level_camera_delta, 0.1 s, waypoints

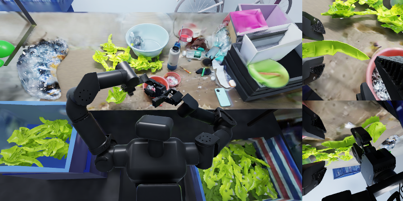R -28 893 623, -77 30 56, -5 -91 42, 51. L -151 942 622, -20 87 44, 50 48 -72, 36. Camera 1073, 2 87 49, 100 -2 0

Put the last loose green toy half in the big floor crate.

R496505500500500500501 L500500500500501500473
